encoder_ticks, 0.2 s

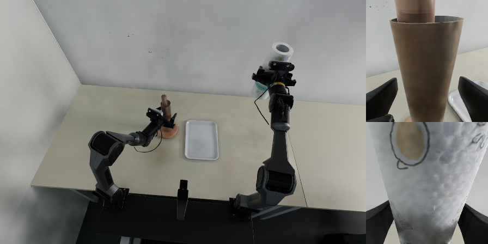R joints -3 86 -93 1 25 0, 473 -348 475, 97 -11 -23, -11 -99 0, 80. L joints -27 104 -40 -1 -47 0, 424 96 186, 89 -40 -21, -41 -91 0, 87. Camera -178 -15 1030, 54 2 -84, 8 -100 2
2014,3026,988,2060,2335,2046,80,1746,3230,1595,2035,1517,2049,87

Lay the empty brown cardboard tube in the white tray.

2012,3022,990,2064,2325,2040,39,1739,3307,1610,2022,1415,2052,88
